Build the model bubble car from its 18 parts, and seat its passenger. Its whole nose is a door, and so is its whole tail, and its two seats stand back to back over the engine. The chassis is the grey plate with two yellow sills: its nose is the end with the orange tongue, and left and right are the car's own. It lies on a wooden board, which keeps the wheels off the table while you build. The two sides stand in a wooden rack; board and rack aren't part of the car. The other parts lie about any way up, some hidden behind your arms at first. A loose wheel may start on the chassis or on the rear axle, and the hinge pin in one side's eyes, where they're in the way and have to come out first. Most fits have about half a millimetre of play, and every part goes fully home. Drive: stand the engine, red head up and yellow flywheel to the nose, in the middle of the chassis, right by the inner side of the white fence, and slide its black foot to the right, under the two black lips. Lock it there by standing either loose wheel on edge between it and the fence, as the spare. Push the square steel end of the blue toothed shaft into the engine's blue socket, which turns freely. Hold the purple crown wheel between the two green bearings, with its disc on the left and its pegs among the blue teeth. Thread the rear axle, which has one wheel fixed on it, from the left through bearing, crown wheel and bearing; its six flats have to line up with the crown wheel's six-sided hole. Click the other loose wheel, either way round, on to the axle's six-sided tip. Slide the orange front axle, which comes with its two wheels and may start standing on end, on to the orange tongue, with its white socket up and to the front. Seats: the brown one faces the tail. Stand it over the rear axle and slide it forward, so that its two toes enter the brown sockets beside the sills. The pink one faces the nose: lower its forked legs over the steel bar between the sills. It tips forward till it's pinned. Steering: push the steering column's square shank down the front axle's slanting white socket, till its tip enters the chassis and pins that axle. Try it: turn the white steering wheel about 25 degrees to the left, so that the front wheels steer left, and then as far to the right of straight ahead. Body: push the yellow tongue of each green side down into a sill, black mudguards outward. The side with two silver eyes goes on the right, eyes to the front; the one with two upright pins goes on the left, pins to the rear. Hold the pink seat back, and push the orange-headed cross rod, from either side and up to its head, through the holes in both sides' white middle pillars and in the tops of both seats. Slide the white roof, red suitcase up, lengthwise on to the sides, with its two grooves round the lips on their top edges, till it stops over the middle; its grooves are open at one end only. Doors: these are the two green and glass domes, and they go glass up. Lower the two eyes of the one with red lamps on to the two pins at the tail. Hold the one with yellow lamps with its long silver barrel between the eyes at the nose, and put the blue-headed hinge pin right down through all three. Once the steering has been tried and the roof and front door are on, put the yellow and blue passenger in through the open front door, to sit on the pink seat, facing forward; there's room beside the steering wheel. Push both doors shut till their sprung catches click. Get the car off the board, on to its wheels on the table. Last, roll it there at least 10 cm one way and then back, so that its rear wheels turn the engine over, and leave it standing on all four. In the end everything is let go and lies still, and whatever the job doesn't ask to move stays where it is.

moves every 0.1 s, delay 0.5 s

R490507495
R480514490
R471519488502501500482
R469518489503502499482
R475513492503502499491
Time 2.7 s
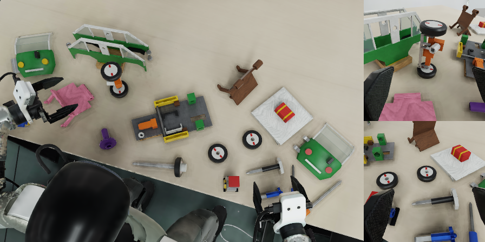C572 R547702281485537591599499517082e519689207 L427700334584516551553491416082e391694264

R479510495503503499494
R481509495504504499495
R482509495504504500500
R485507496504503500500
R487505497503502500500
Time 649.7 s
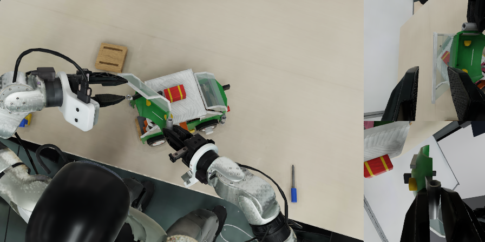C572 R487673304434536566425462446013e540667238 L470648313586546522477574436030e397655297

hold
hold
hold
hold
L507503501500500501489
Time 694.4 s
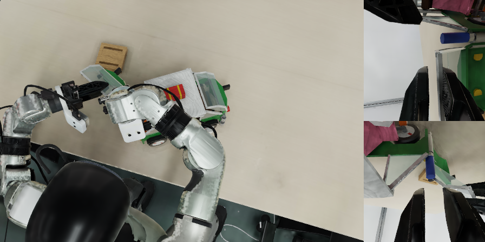C572 R462692329488587548404502473019e505656286 L451696335589523539482597484011e400699278

L491497495
L481495491
L474492488499498497500
L473489488497497494500
L474487490493493489500
L476484491491491485500
L479484493489489484500
L479484494487488485500
L479485494486487486500
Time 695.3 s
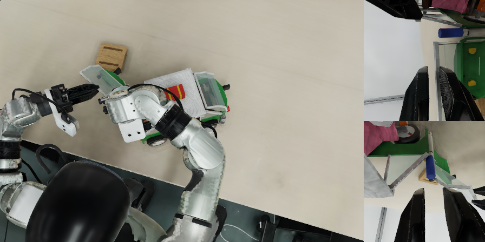C572 R462692329488587548404502473019e505656286 L444694333589522540484597483011e396697275

L479486495486487486500
L479488496486487487507
L479489496485487488507
L478491496484487489509
L477492496483486490506
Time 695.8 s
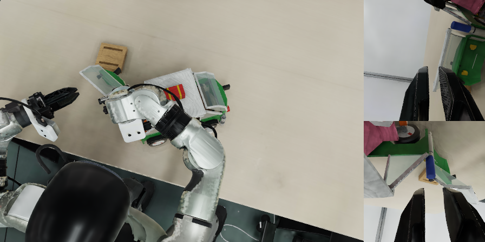C572 R462692329488587548404502473019e505656286 L434689329585512551507594466011e392695264

L477493497483486491509
L476494497483485492507
L476496497483485493509
L476498497483485493507
L477499497482485494509
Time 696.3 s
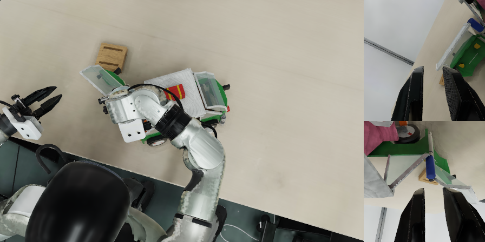C572 R462692329488587548404502473019e505656286 L425684327576510565532581450021e390691254

L477501497482485495507
L477503496481485497509
L476504497481485497506
L476505497481485498508
L475506497481484498506
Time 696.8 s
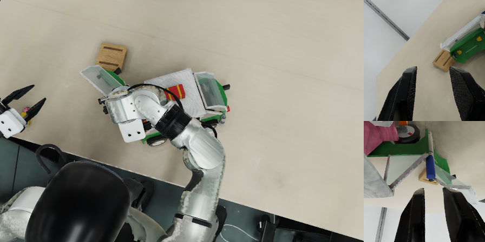C572 R462692329488587548404502473019e505656286 L415682326562519576553561441035e387684246

L476508496481484499507
L476508496481484499505
L477510496481484500506
L476510496481484500500
L475512496481483501500
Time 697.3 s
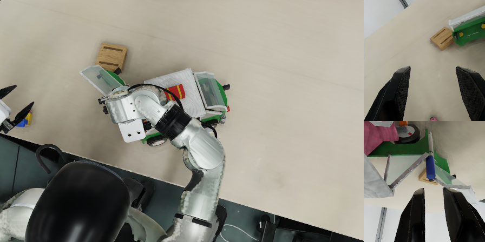C572 R462692329488587548404502473019e505656286 L406684325548538579568540439048e385675244

L475513496481483501500
L477514495480483501500
L477515495480483501500
L479516495480483502500
L479517495480483502500
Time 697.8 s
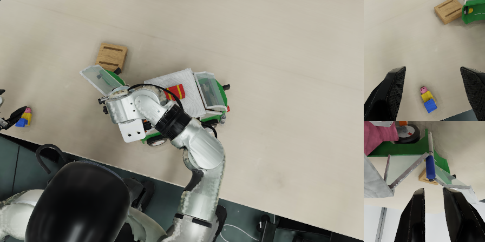C572 R462692329488587548404502473019e505656286 L400688324533560573580523445057e382666247

L482518494480484502500
L482520494480484502500
L484522493479484502500
L486521494480485502500e507485527
L488515494486488501500e506487516
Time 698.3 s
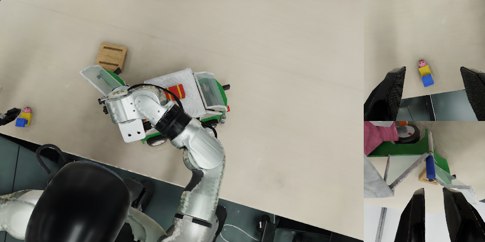C572 R462692329488587548404502473019e505656286 L394694323518580557590510457057e381659257

L492512497489490500500
L494507501492491500500
L494510499489491501500
L491509496491491501500
L491508496491492500500
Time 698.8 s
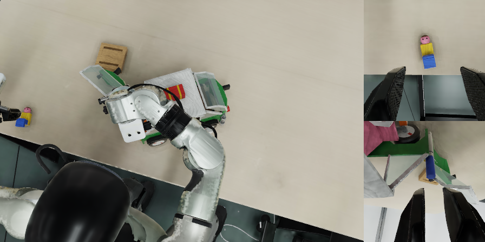C572 R462692329488587548404502473019e505656286 L389703321506595532596504473057e383654269

L491508496490492501500
L492508496489491501500
L490508496490491502500
L491505496494492501500
L492502497498495500500
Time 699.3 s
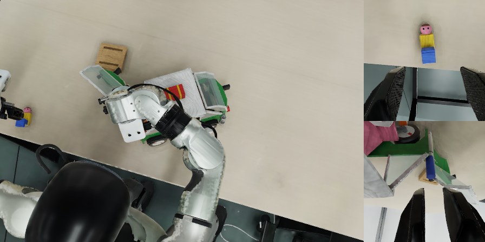C572 R462692329488587548404502473019e505656286 L389707322503598518598501481057e386651277

L493500497500496500500
L493500497500497500500
L493500498
L493500498
L493500499
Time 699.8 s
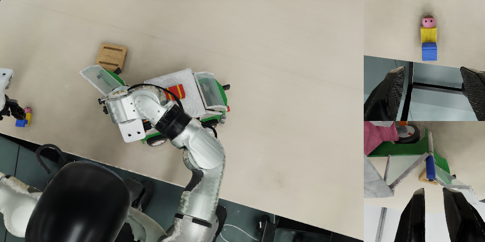C572 R462692329488587548404502473019e505656286 L389710321501600506599500487057e390651284

L497500499
hold
hold
hold
hold
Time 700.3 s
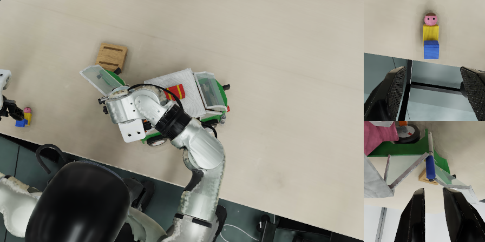C572 R462692329488587548404502473019e505656286 L388710321501600505599499489057e390651284

L500511500500501500490
L501521500500501500490
L502519500500502500494
L504516502
L503515503
L502512502
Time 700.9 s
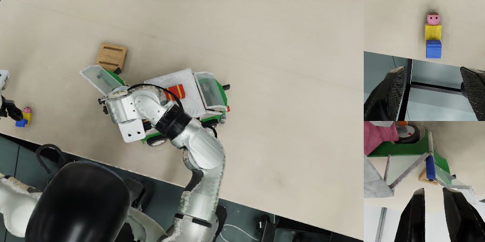C572 R462692329488587548404502473019e505656286 L387711320501600505599500490055e390651283

L501510502
L500509502
L500510502
L500509502
L500508501
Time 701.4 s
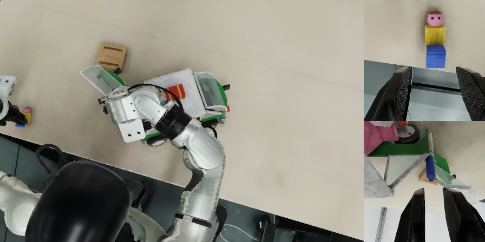C572 R462692329488587548404502473019e505656286 L387719320500600505599500488048e390652285

L501508501
L500507501
L500504501501499500460
L499501501501499500460
L500500501500499500467
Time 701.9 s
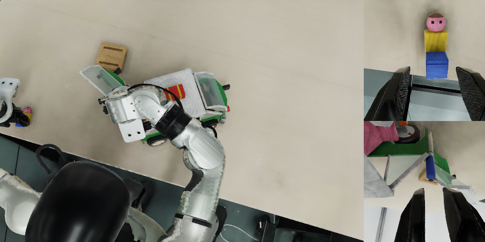C572 R462692329488587548404502473019e505656286 L387723321500600505599500488048e391652286

L500500500500500500479
L500500500500500500479
L500500500500500500479
hold
hold
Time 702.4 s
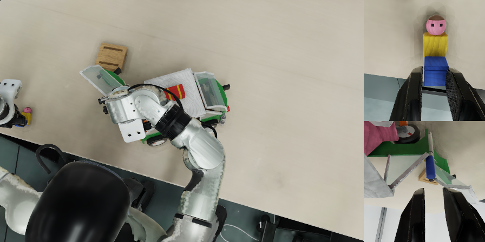C572 R462692329488587548404502473019e505656286 L388725321501600505599500488021e391653287

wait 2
L500493500
L500486500
L499481500
L500481499
L500488499
L501494500
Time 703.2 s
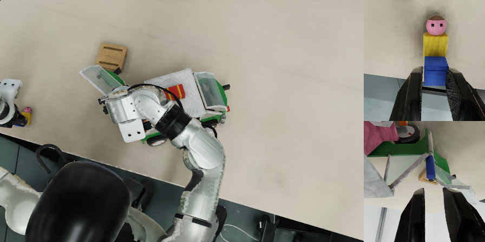C572 R462692329488587548404502473019e505656286 L388725321501600505599500489022e391653287

L501498501
L501499502
L501499502
L501499502
L501499502
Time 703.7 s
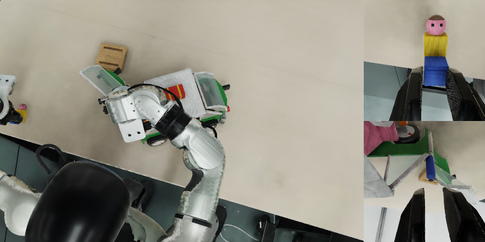C572 R462692329488587548404502473019e505656286 L387718321500600505599500489022e390652285

hold
hold
hold
hold
R509487494501500507500
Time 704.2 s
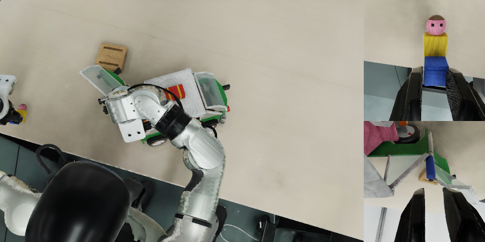C572 R462692329488587548404502473019e505656285 L387718321500600505599500489022e390652285

R517474488503500513500
R522468478505500515511
R519469471507498513511
R520477469507499509518
R520484469507498506513e535498469
R515490475505498504507e526496474
R517499477505498501509
